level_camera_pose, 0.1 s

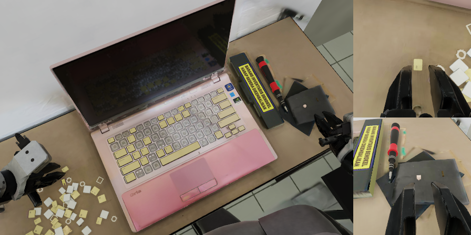R 318 618 257, -27 40 88, 96 1 29, 16. L -254 649 144, 49 79 37, 62 -2 -78, 16. Camera 671, 0 92 38, 100 0 0
R579654314473540588596501529016 L437662286549579537562498422016

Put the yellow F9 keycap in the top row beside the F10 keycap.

R579655314 L435661286550579536559500419016
